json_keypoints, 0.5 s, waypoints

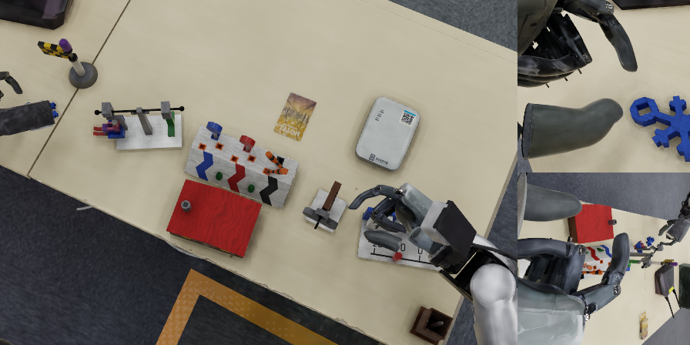R 384 -43 275, -81 58 -11, 52 78 35, 34, tips -53 145 34, -14 184 84, -19 121 31, -40 123 35, -59 115 34. L 354 603 47, 13 -22 -97, -86 -52 0, 33, tips 44 -119 89, 41 -157 121, 16 -111 61, -1 -116 67, -23 -112 66. Camera 140 -5 1228, 25 13 -96, 47 -88 0
{"right": {"points": [480.5, -113.2, 288.1, 369.8, -64.4, 266.0, 397.7, -22.3, 284.6], "thumb": [-52.7, 144.7, 33.7], "index": [-14.4, 184.0, 83.9], "middle": [-19.3, 120.6, 30.7], "ring": [-39.8, 123.4, 35.3], "little": [-58.9, 115.4, 34.4]}, "left": {"points": [338.1, 629.8, 162.9, 331.5, 589.3, 47.1, 376.8, 616.8, 47.0], "thumb": [44.3, -118.9, 88.8], "index": [40.7, -157.0, 120.6], "middle": [16.2, -110.9, 60.9], "ring": [-1.3, -115.7, 67.3], "little": [-22.6, -112.4, 66.1]}}

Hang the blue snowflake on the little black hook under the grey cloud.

{"right": {"points": [480.3, -113.2, 288.4, 369.0, -65.4, 265.6, 398.2, -21.3, 285.2], "thumb": [-52.4, 144.9, 33.7], "index": [-14.3, 183.3, 84.0], "ring": [-39.8, 123.4, 35.2]}, "left": {"points": [337.9, 631.1, 158.2, 329.3, 589.8, 42.1, 379.1, 620.3, 42.2], "thumb": [44.3, -119.1, 88.4], "index": [40.7, -156.3, 120.4]}}
